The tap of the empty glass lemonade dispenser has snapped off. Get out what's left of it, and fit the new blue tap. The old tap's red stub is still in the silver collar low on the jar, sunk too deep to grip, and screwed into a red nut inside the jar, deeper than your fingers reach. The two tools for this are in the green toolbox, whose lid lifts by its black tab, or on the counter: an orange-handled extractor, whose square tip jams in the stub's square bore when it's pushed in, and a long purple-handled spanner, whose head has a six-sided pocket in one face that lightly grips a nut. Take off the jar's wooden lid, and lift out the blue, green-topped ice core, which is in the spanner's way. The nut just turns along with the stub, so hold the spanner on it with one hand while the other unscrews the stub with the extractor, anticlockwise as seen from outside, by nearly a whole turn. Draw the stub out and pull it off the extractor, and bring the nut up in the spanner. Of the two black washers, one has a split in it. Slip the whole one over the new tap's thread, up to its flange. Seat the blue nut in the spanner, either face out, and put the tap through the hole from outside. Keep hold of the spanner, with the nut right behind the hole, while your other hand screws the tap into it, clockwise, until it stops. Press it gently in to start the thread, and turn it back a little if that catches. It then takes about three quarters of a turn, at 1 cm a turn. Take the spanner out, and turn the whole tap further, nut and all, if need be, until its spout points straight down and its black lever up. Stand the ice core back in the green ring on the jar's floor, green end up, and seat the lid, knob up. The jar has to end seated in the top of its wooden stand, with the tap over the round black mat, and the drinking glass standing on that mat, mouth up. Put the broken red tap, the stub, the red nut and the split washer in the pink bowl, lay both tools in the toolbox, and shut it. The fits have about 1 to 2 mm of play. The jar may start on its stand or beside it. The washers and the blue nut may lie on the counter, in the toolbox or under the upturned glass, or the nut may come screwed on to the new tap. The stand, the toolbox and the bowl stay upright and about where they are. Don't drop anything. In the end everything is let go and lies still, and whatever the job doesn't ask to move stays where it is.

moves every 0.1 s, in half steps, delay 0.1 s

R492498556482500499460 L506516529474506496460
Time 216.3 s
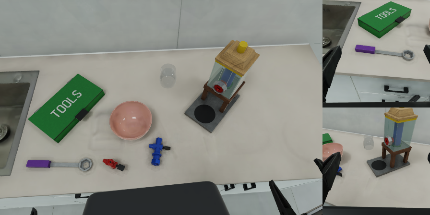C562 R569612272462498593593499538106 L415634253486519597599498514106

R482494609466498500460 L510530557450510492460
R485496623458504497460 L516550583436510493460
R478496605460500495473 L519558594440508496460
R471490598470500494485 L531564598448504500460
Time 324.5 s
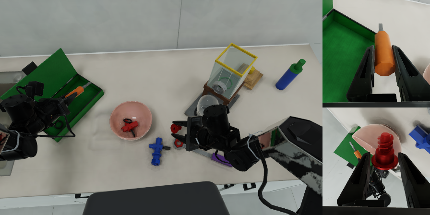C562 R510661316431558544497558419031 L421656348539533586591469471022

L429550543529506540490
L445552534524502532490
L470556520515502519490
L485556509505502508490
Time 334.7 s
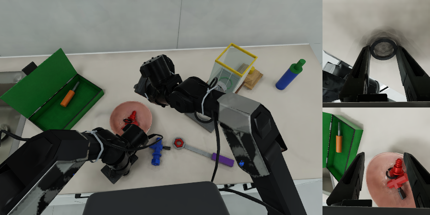C562 R484648344454572552579560488045 L471682285499600500568501573032

L502496502500498498514
L502494504502498498513
L504492504502500498509
L504492504
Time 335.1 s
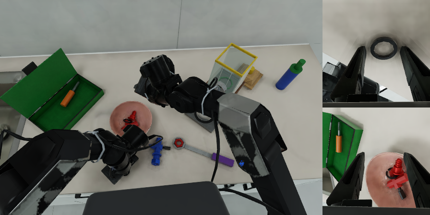C562 R484648344454572552579560487045 L471682285498600499568502573044

L504492504
L502492504
L502492504
L502494502
L502494502
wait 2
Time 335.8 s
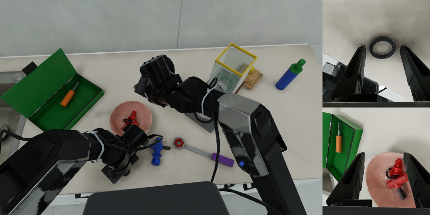C562 R484648344454572552579560487045 L471682286499600500568501574044

hold
hold
R538514475496500496462
R578526449495500490462
R601532431493500485475 L502480502
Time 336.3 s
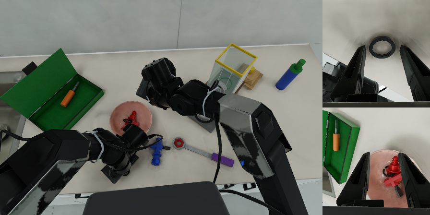C562 R488651340455574550580558487022 L471682286499600500568501574044

R601520435495500488495 L504462504502500498500
R597524433495500488500 L519448513506512498500
R597526435495500488500 L531446514508524501500
R597528433495500488500 L554454524512538501500
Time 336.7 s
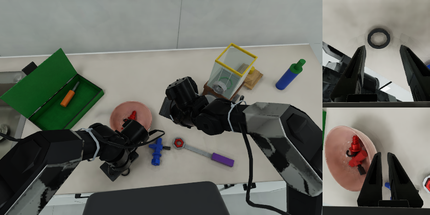C562 R506658327462580546585550485005 L472674287498600501571500570044

R595526433495502490500 L566462529514548501500
R595528433495502490500 L580474536518556503500
R595528433495500488500 L584486534518560505500
R595530433495500488500 L590496537518562503489
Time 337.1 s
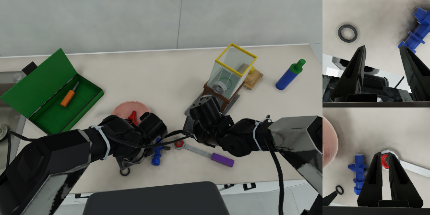C562 R527665312470586542590540483005 L487666294500599515594495535044

R595528433495500488500 L589502539518562503489
R595528435495502488500 L587512538518562505494
R593526437495502490500 L589520539520562505500
R555514462498500494500 L590532537520560503500
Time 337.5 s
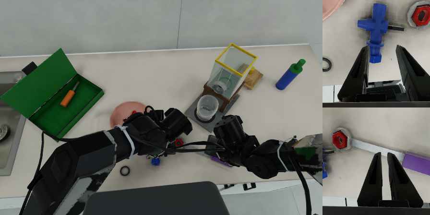C562 R542670300476589538593533482005 L501666301505597525600496495033

R521502487 L590538537518560503500
R500494506 L555528522510534503500
R500496504 L522516508504508500500
R500498504 L502502498
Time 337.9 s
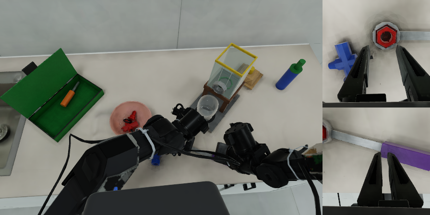C562 R547672297478590537593530481005 L514671307512594532593501463033

R500496504 L502500498
hold
hold
hold
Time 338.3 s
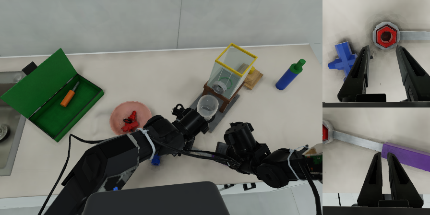C562 R547672297478590538593531482005 L514671307512594532593501463033

hold
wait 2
R502512496 L500508500
R503524492498500500500 L500514500498502500500
R505530490 L502530504500502502500
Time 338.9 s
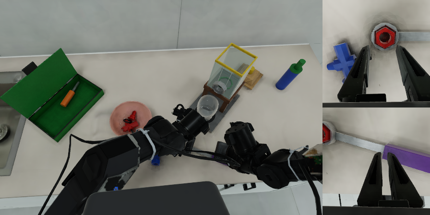C562 R547672297477589539593532482005 L515672307513594533593500463033

R505528492 L503546510
R504522496 L503546510
R504520496 L501536508
R504514496 L501518510
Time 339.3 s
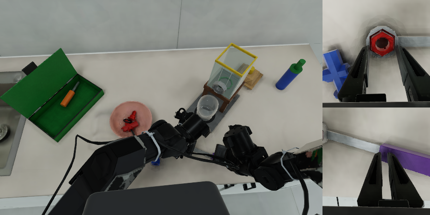C562 R547676297477589539593531482005 L517679307512594532592501462033

R502510496 L499510510
R502504498 L498510506
R502504498 L496510506
R502504498 L496510504500500500488
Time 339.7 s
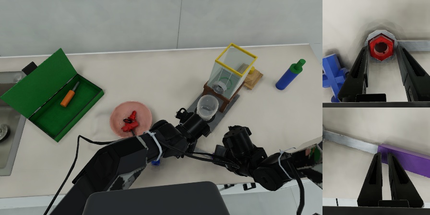C562 R547677297477590538593531482005 L517679308513594533592501462033

R502504498 L494510504500500500488
R502504498 L494508502498500502492
R502504498 L492508501498500504494
R502502498 L492510501498500502494
